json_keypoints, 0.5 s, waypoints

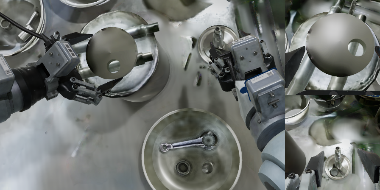R 465 -208 207, 71 29 -65, 38 -93 0, 54. L 431 9 243, 42 -57 -71, -81 -59 0, 101. Camera 300 -194 880, 9 21 -97, 2 -98 -21
{"right": {"points": [379.9, -242.8, 284.3, 450.8, -174.0, 206.8, 478.8, -242.6, 206.9]}, "left": {"points": [381.2, 77.6, 328.0, 382.5, -26.3, 242.9, 480.1, 44.9, 243.1]}}

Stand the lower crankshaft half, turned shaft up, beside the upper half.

{"right": {"points": [379.8, -242.8, 284.2, 450.4, -173.4, 206.6, 478.9, -243.2, 206.7]}, "left": {"points": [392.2, 64.4, 318.1, 393.7, -39.7, 232.9, 491.4, 32.3, 233.2]}}
